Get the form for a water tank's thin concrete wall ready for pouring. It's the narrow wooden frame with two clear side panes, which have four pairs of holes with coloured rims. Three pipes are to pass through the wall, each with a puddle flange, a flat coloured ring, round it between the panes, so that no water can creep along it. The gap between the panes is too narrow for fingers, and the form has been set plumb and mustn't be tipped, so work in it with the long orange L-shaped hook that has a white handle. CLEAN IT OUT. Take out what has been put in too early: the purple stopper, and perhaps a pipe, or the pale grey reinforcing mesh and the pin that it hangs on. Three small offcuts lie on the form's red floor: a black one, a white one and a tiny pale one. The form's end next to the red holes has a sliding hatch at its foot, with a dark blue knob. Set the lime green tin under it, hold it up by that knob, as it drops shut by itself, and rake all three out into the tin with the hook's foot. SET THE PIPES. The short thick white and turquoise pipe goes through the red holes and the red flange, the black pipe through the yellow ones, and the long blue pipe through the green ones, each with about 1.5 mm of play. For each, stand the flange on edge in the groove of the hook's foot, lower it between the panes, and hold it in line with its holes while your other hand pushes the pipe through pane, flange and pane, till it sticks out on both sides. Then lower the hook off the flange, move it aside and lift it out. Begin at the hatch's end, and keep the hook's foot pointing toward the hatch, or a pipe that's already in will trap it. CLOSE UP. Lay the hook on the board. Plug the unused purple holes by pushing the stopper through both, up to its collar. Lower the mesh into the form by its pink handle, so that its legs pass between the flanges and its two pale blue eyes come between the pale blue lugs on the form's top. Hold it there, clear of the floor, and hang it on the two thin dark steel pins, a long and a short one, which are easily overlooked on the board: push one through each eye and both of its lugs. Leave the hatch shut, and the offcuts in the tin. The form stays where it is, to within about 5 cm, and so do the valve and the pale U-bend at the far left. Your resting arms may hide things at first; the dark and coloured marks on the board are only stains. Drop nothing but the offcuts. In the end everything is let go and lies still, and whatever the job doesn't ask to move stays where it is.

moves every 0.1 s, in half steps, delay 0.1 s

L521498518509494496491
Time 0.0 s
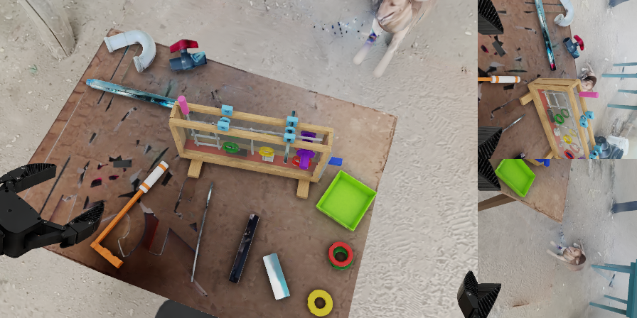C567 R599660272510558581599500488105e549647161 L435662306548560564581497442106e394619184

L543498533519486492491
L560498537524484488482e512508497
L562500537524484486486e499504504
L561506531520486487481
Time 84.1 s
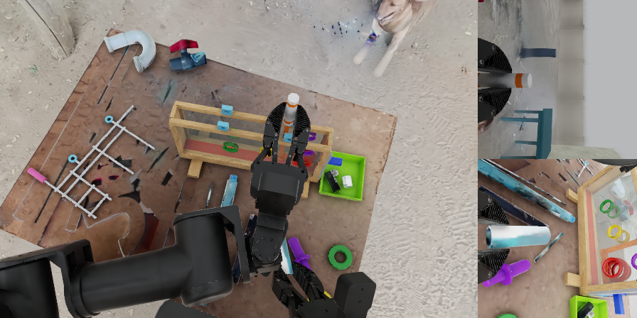C567 R521698279466562571592537513028e599623178 L521649336520500598598498480018e424652256

R513486548499514533490
R513484548499514533490
R514484550502516534490
R516484552502516534490
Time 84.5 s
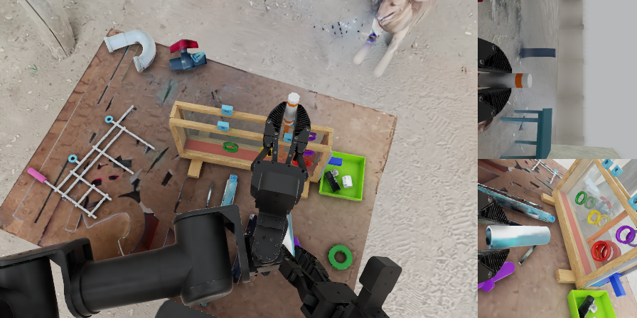C567 R522696287458553573581559503028e598625178 L521649337520500598598498480018e424652257

R513486546500516535490
R513484548502516534490
R513484548502516534490
R515486548501516531490
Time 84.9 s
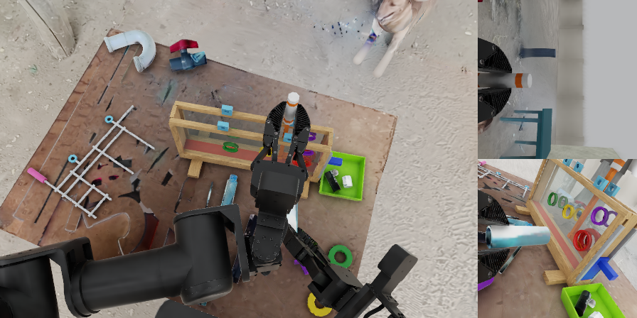C567 R524693296454542578562578495028e595629180 L521649337520500598598498480018e424652257

R515486546500512527490
R510490533500508518490
R509490531502504508490
R507490529
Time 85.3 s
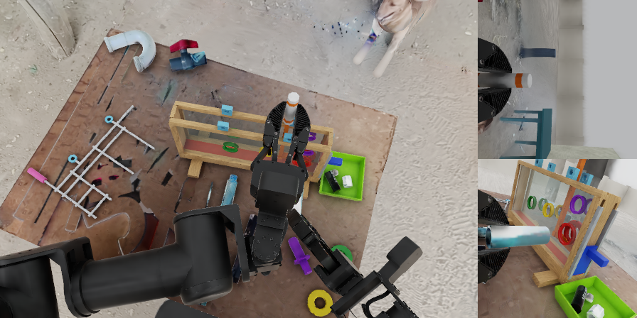C567 R525692302453535581548587490028e593632182 L521649337520500598598498480018e424652257

R509490529502502501490
R507490523
R506492519
R506492517502502501490
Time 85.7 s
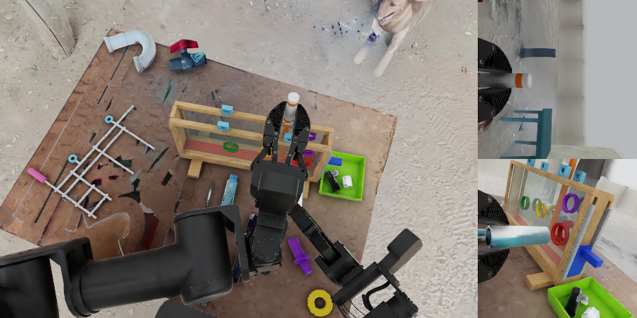C567 R526692306453535581546588489028e592633184 L521649337520500598598498480018e424652257

R506492517
R504492518
R506490519
R505492513
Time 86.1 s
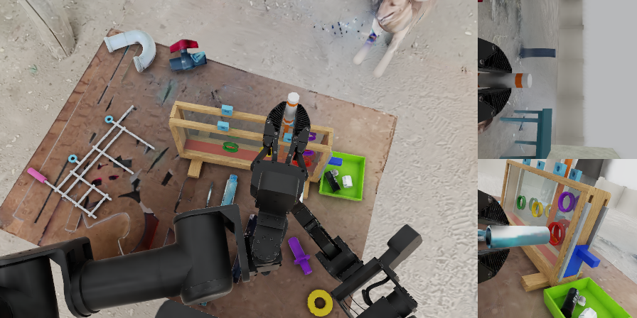C567 R526692308453534581546588489028e591634185 L521649337520500598598498480018e424652257

R504492509
R503494505
R503492505
R503492505
R503492505
R503494503
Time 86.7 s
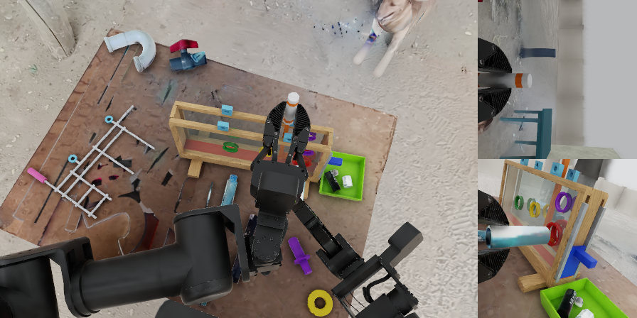C567 R527692309453534582546588489028e591634186 L521649337520500598598498480018e424652257

R501496504
hold
hold
hold
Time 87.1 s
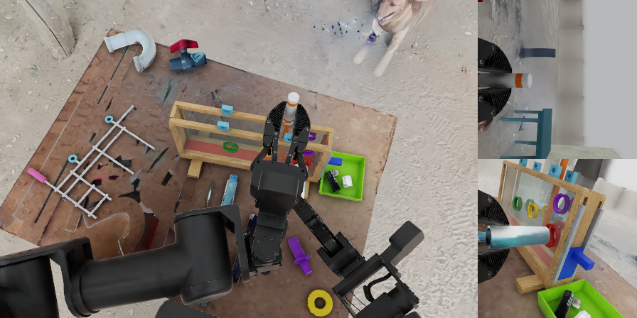C567 R527691309454534582546588490028e591634186 L521649337520500598598498480018e424652257

hold
R502498500499502502490 L498502499
R504496501495504503490 L498502499500498498490
R503498503
R503502505
R504504507
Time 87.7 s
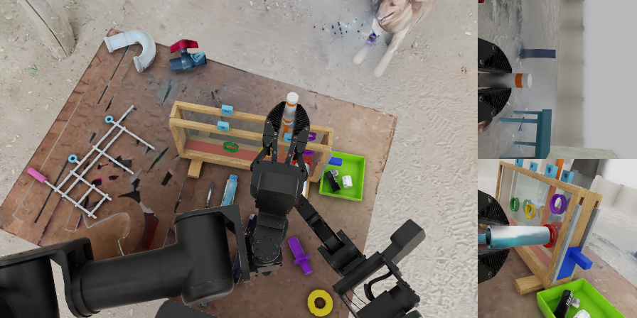C567 R527690310454535582544589487028e591634186 L521649337520500598598498480018e424652257

R505502511
R504502509
R504502509
R505502511
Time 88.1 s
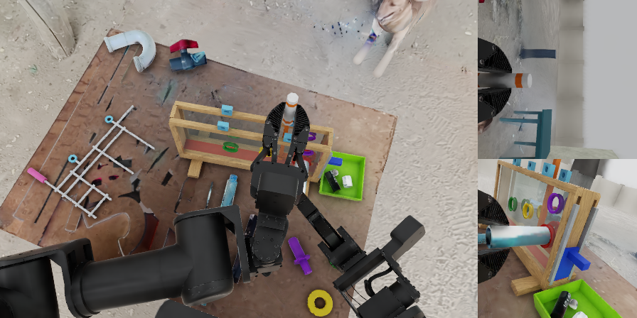C567 R528690312454535582544589487028e591634187 L521650336520500598598498480018e424652257

R505502513
R505502511
R504502507
R504504509
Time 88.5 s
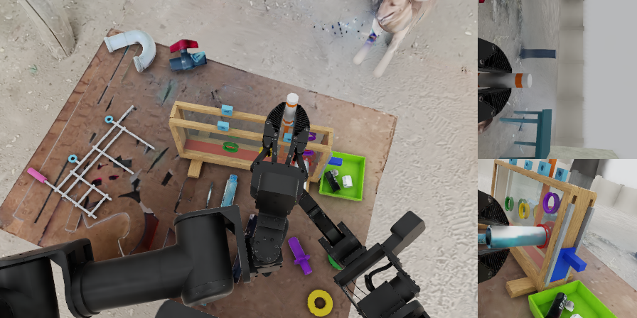C567 R528690314454535582544589487028e591635189 L521650336520500598598498480018e424652257

R505504511
R505502511
R505502511
R504502509
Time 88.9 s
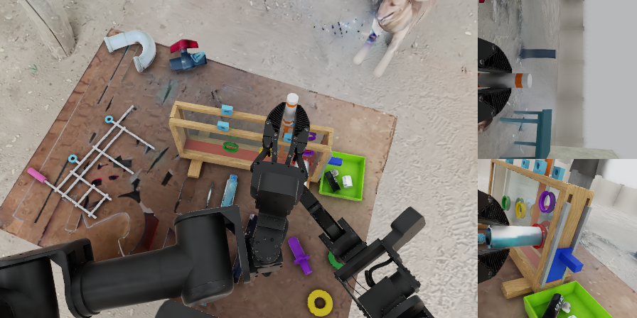C567 R528690316454535582544589487028e591635190 L521650336520500598598498480018e424652257

R506502509
R507504511
R507504513
R507504513
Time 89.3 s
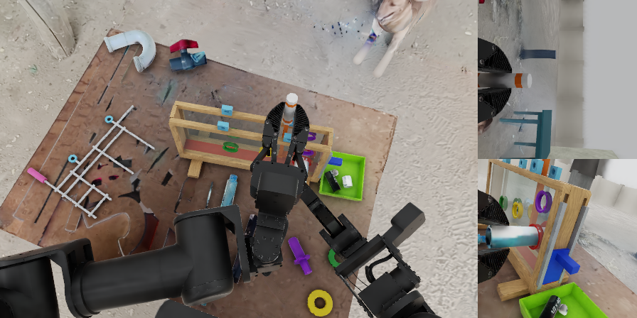C567 R529690317454535582544589487028e590635191 L521650337519500598598498481018e424652257

R500500500 L500500500
R500500500500500500490
R497502497
hold
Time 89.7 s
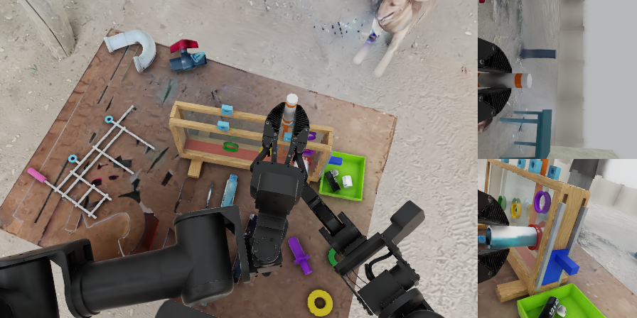C567 R529690318454534582544589488028e590636192 L521650336520500598598497480018e424652257

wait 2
R499502494
R497502488
R497504488502500500490
R500508492504498499490
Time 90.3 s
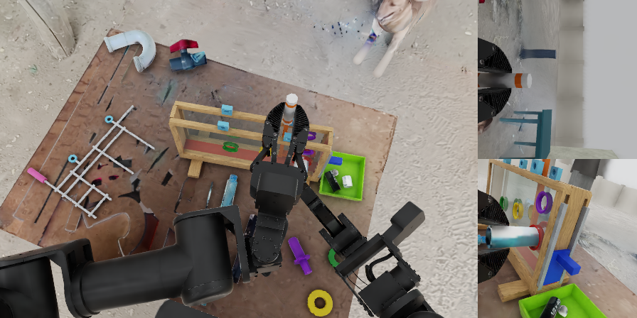C567 R528690317454534582544589488028e590635191 L521650336520500598598498480018e424652257

R502508500
R504506507
R503502512
R503502512
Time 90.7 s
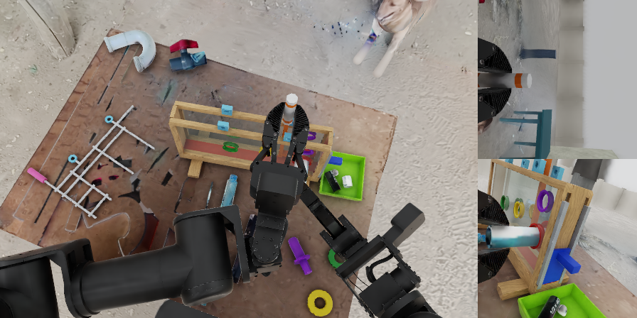C567 R529691317453533582545589490028e590636191 L521650336520500598598498480018e424652257

R500500500
R500500500500500500490
hold
hold
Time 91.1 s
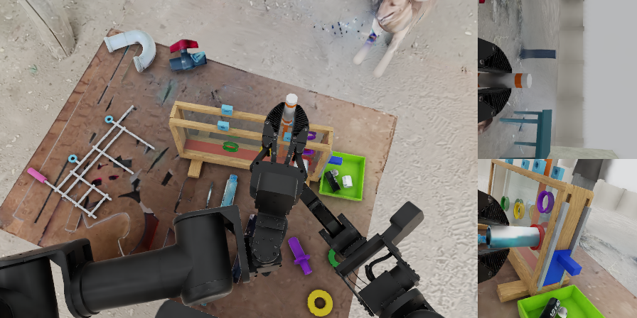C567 R528691317452533581545589490028e590636192 L520650337520500598598498480018e424652257

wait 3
R499502496
R498500490
R500500490
R502500491501502498490
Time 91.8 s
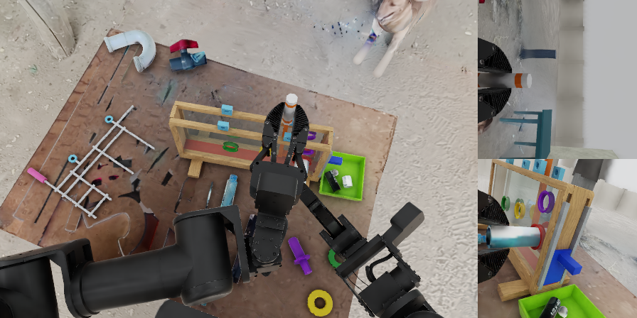C567 R528691317452533581545589490028e590636192 L520650337520500598598498480018e424652257

R504500501
R504502507
R505500511
R505500511
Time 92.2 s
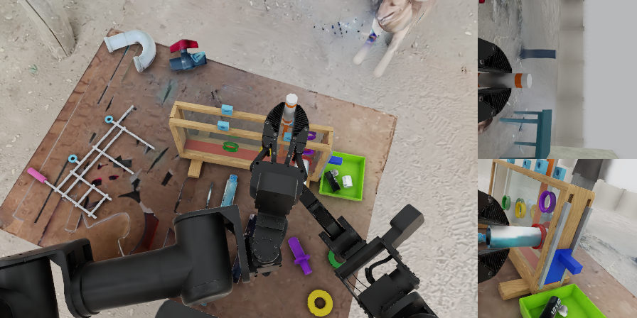C567 R528691317453533582545589490028e590636191 L520650336520500598598498480018e424652257

R505500511
R505500513
R506500515
R505500513
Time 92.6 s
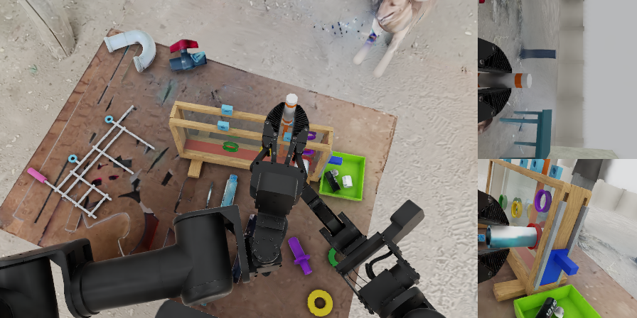C567 R529691319453533582545589491028e590636193 L521650336520500598598498480018e424652257

R505500511
R505500513
R506500515
R505498513
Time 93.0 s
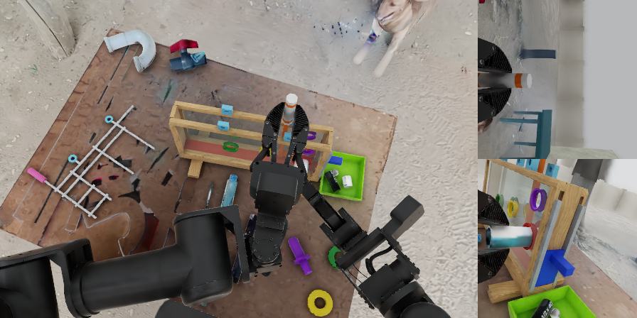C567 R529691321453533582545589491028e589636194 L520650336519500598598498481018e424652257

R505500511
R505500513
R506500515
R505498513
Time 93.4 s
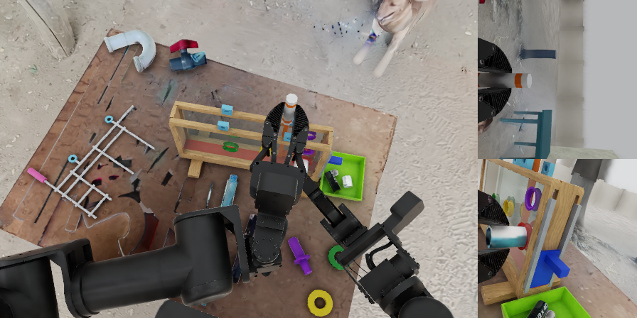C567 R529691323453533582545589491028e589637196 L520650336519500598598498481018e424652257

R505500513
R505500513
R506500515
R505500511
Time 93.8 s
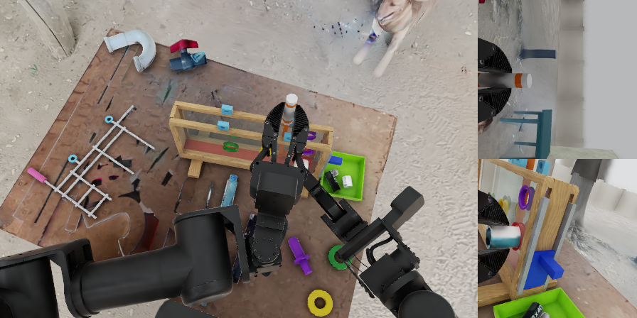C567 R530691325453533582545589491028e588637197 L520650336520500598598498480018e424652257

R504500507
R503500503
R502500501500500500517
R502500501500500500517
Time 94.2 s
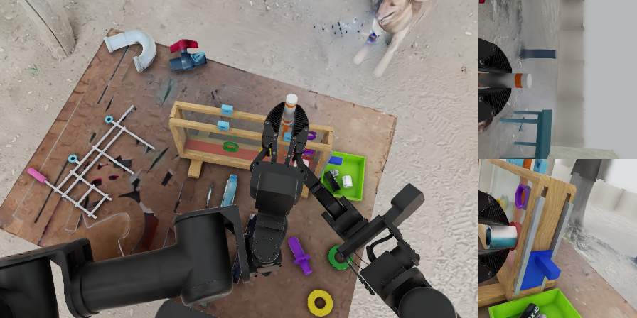C567 R530691326453533582546589491028e588637198 L520650336520500598598498480018e424652257

R502500501500500500516
R500500500500500500507
hold
hold
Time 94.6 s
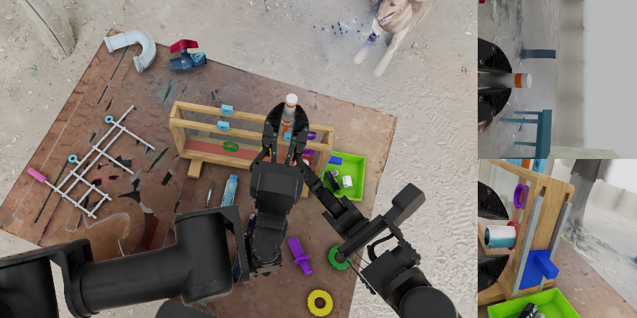C567 R531691326453533582546588491043e588637198 L520650336520500598598498480018e424652257

hold
R511492477 L500510500499500502490
R525484455 L500520500
R527492440493498489500 L500528500497500503490
R516502437488496482500 L502530500497500505490
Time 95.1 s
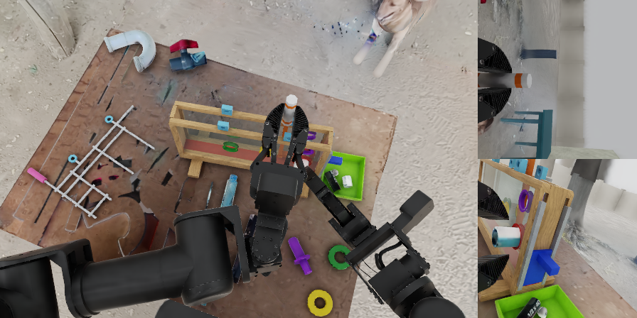C567 R534689321453534582547588490043e591634194 L521652337520501598598498481018e424652257

R506508437484492477505 L481518505
R504516436481492472505 L461508507
R499516434481490470506 L447502510
R495516433481490472500 L447502510
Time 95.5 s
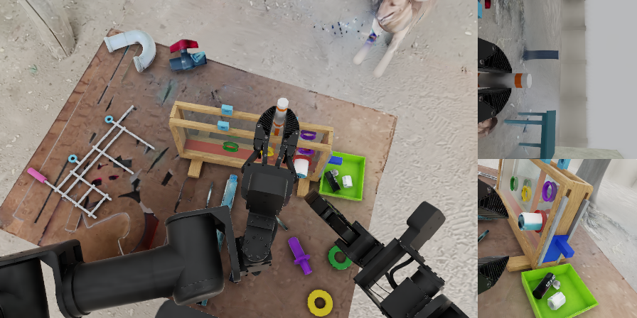C567 R536692309458552575562576482047e597628188 L516654337520502598598499480018e420651256

R499518434481490472505 L447504510
R500516436481490470500 L447502510
R500514447483490473505 L467472508
R498508455487492478500 L486442503
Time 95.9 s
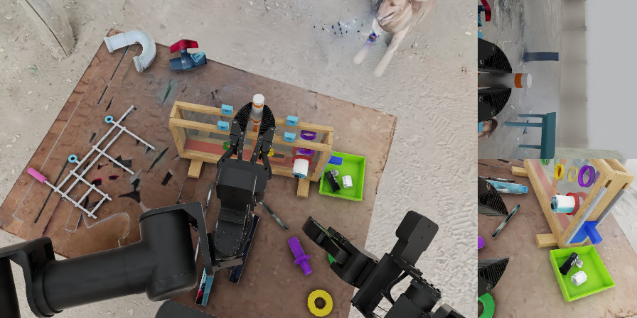C567 R537696296467570564578558477052e601623186 L506654339520503598598500480018e411649257

R501510459487494480500 L499422502
R498506474493496489500 L499450502
R498506474493496489500 L499450502
R504510462488494482500 L497442503
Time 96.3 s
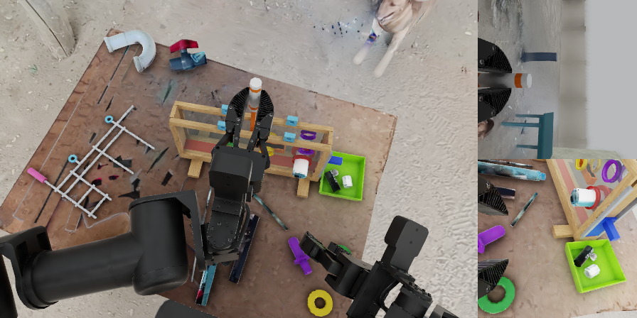C567 R537698289474578557585547475055e602622186 L506643339520503598598499480018e410647259

R500510457487492480500 L497418505
R498504476493496489500 L497448503e512504499
R498508472491496488506 L499448502e518508498
R501512461487494480506 L496444501
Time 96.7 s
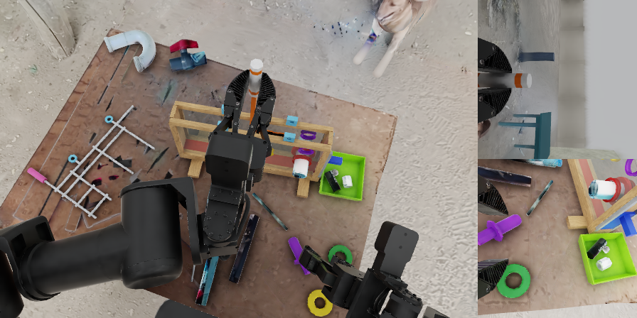C567 R538700283481584550590535475055e602622187 L505631339520502598598500480018e411647261

R495508460488492482505 L497428503
R494510458488492482500 L499442502
R498510457487494480500 L499464502e524508497
R495510460488494482500 L499476502e522510489
